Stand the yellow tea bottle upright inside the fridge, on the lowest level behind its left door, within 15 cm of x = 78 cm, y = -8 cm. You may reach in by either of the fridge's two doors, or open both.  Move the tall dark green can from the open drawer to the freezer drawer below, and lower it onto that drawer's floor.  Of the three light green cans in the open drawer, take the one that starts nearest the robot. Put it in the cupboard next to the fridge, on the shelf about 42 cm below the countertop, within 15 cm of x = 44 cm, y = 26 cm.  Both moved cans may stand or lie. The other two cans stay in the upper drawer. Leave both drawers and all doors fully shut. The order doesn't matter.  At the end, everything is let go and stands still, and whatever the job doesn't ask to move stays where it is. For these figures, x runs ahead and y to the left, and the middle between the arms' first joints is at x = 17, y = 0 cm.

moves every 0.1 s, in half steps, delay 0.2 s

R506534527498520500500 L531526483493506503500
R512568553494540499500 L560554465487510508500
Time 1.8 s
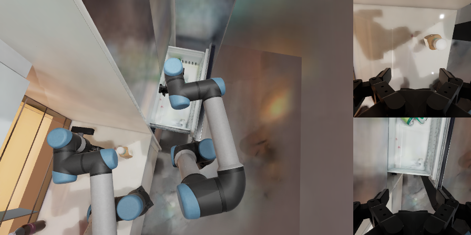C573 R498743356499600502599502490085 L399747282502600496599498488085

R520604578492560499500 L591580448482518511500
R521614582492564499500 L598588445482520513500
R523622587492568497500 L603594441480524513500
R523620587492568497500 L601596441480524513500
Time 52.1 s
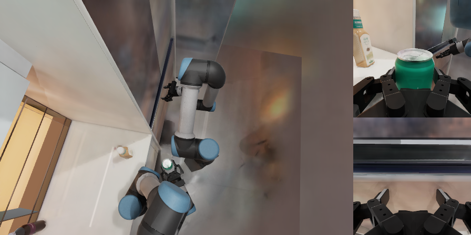C573 R473852409420557516519499598085 L487809272455516588589499545061

R494504499
R498504498
R499504496
R499504496
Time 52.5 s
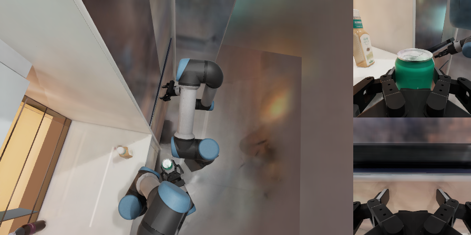C573 R471853409420557516519500598085 L487809272455516588589499545061

R499504496
R498504498
R499504496
R498504498
R498502498
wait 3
R498502498
R496502499
R496502499
R494502499
R494502499
R494502499
R496502499
R496502499
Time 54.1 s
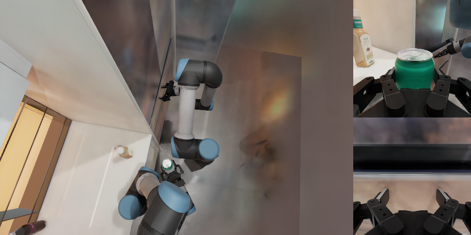C573 R470853409420557516519500598084 L487809272455516588589499545061

R494502501
R494502501
R494502501
R500500500
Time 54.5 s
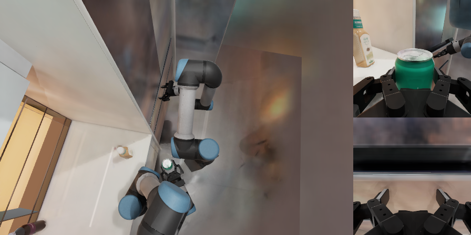C573 R469853409420557516520500598085 L487809272455516588589499545061

hold
hold
hold
hold
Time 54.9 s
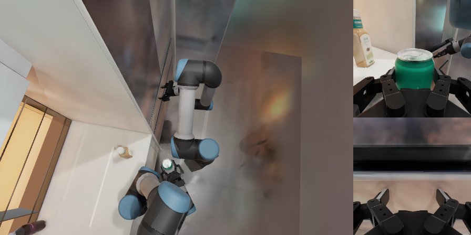C573 R469853409420557516520500598085 L487809272455516588589499545061

R529510495498498502500
R561518487495496503500
R561566485486486512500
R537604486477478519500
R510636489470474522500
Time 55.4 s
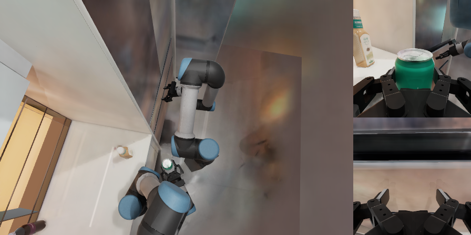C573 R475856408418556513517503598085 L487809272455516588589499545061

R500636490470474522500
R491638494470474522500
R489636494472472522500
R489622494476476521500
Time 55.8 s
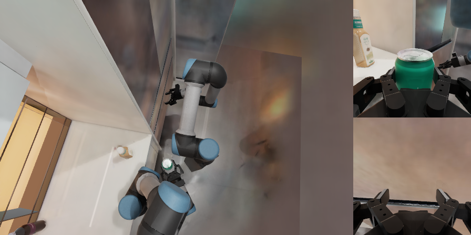C573 R477879406411545490500522598085 L487809272455516588589499545061

R489606494481478517500
R493562495488488510500
R496526497495494503500
hold
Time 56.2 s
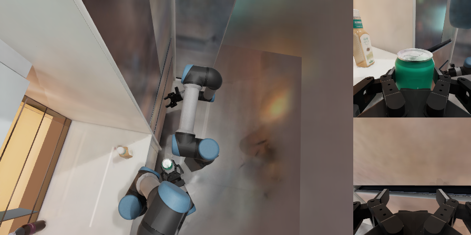C573 R475900405410531471482535592085 L487809272455516588589499545061

hold
hold
hold
R492506501
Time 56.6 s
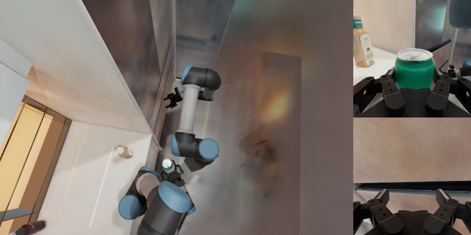C573 R475902405410530469481535591085 L487809272455516588589499545061

R481510503
R473508504
R473504504
R475502504
R477504504
R477506504
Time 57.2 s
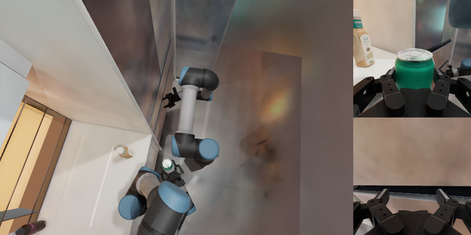C573 R471903406410531469481535592085 L487809272455516588589499545061

R477506504
R486508502
R494510499
R505510497
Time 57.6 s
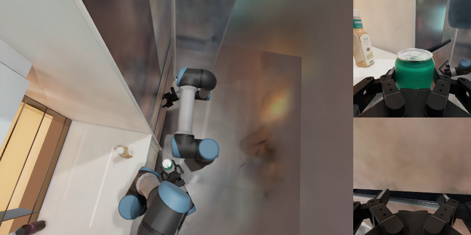C573 R467903407410531469481535592084 L487809272455516588589499545061

R511506498
R500500500
R500500500
R494496497
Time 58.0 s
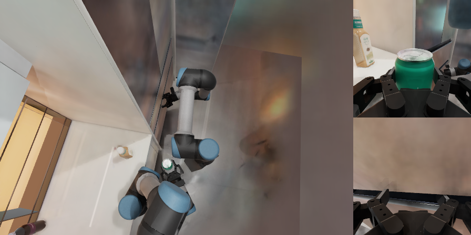C573 R466904406410530469481535591084 L487809272455516588589499545061

R496500501
hold
hold
hold
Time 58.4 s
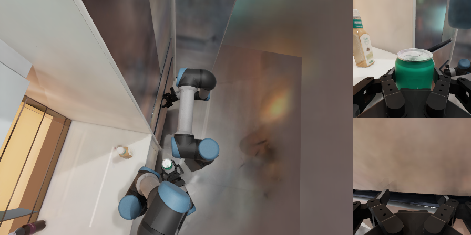C573 R466903406410530469481536591084 L487809272455516588589499545061

R502498500
R504498501
R506498501
R506498501
R506498501
R506498501
R504498503
hold
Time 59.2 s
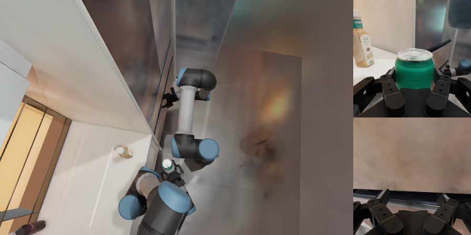C573 R467903406410530469481536591084 L487809272455516588589499545061

R502500502
hold
R502502502
hold
R500504500
hold
R500504500
R500504500
R500506498
R500506498
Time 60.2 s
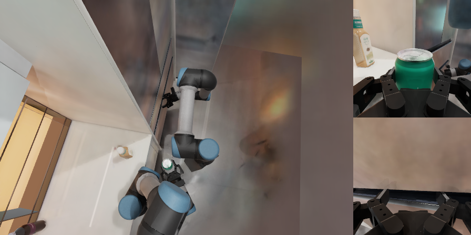C573 R467904406410531469481535592084 L487809272455516588589499545061

R500506498
R500500500
hold
R500498500
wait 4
R500502500
hold
R502504500
R504504499
R509504497
R513504496
R511504496
R513504496
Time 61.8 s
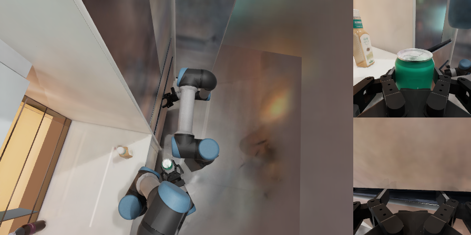C573 R468904406410530469481535592084 L487809272455516588589499545061

R513502496
R515502496
R513504496
R509504495
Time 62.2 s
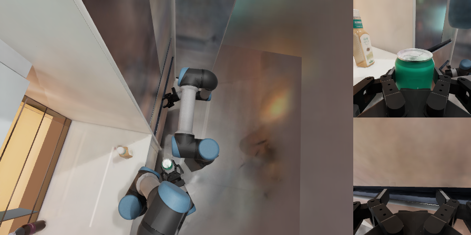C573 R469904406410530469481535592084 L487809272455516588589499545061

R509504495
R511504498
R511502498
R511502498
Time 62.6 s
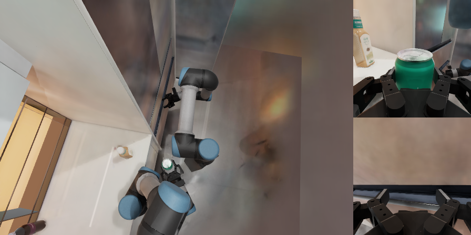C573 R470904406410530469481535592084 L487809272455516588589499545061

R511502498
R509504497
R509504497
R509504497
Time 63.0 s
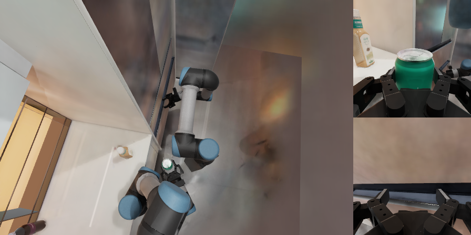C573 R471904406410530469481535592084 L487809272455516588589499545061

R511504496
R511504496
R511502498
R509502497
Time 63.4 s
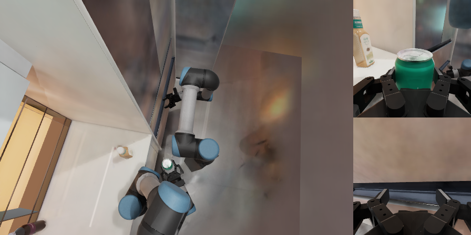C573 R472904405410530469481535592084 L487809272455516588589499545061

R509502497
R507502497
R507502497
R504502499
